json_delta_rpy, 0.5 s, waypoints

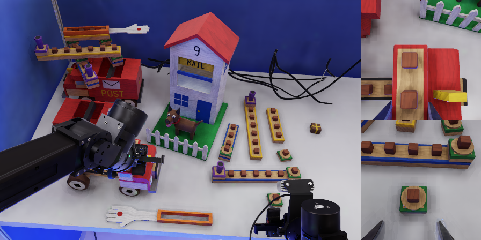R 340 -267 41, 79 3 -61, 4 -100 0, 44. L 420 84 125, 53 -7 -84, -13 -99 0, 31. Camera 8 -6 701, 68 -4 -73, -2 -100 3

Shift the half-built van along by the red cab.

{"right": {"position": {"x": -0.1, "y": 0.0, "z": -0.1}}, "left": {"position": {"x": 16.9, "y": -77.5, "z": 19.9}, "rotation": {"roll": -0.9, "pitch": -2.0, "yaw": -9.8}, "grip": 0.00}}
